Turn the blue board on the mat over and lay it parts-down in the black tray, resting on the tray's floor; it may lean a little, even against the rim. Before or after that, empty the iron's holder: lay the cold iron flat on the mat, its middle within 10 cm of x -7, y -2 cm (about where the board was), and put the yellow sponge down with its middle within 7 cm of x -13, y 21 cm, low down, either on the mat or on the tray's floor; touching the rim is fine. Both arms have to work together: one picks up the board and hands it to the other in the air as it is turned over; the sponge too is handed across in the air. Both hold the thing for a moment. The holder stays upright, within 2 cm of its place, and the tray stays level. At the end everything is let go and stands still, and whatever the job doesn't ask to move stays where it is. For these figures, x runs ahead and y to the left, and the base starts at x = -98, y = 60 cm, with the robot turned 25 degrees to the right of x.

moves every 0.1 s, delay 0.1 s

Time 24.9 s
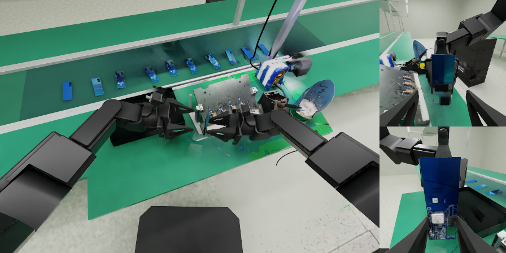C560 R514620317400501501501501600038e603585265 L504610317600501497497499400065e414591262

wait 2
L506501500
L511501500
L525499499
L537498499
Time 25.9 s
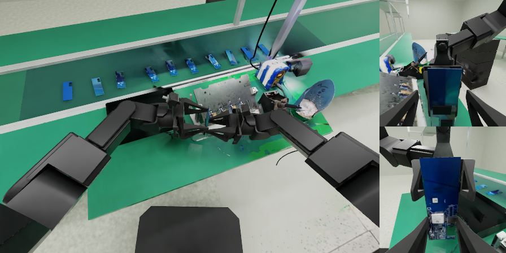C560 R514620317400501501501500600038e603585265 L515610317600500498498500400065e421594264

L505501498
L505501498
L504501498
L505500499
L504500499
L503500499
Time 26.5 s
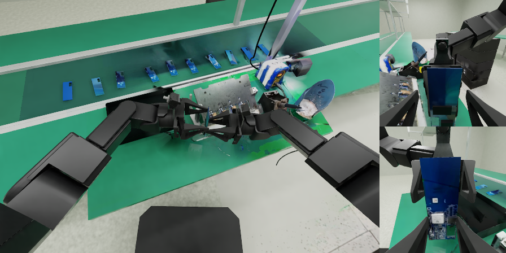C560 R514620317400501501501500600038e603585265 L516610317600500498498500400065e421594264

hold
hold
hold
L500501500500500500460
L500500500500500500460
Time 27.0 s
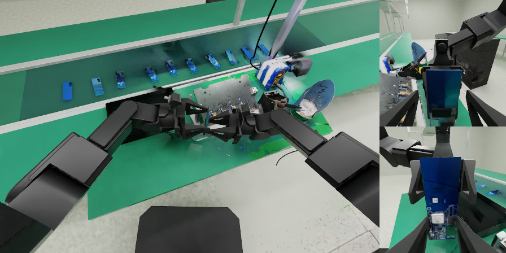C560 R514620317400501501501500600038e603585265 L516610317600500498498500400053e422594264

L500500500499500500460
L500500501499500499463
L500500501500500500463
L500501501500500500463
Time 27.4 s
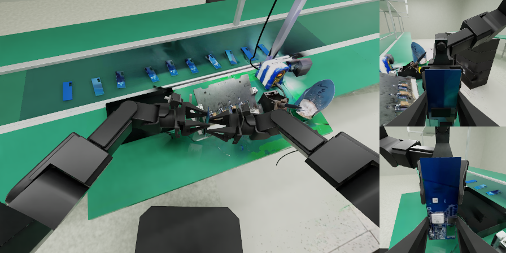C560 R514620317400501501501501600038e603585265 L517610317600500498498500400038e422594264

hold
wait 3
R500500499500500500520
R500500499500500500520
R501500499500500500518
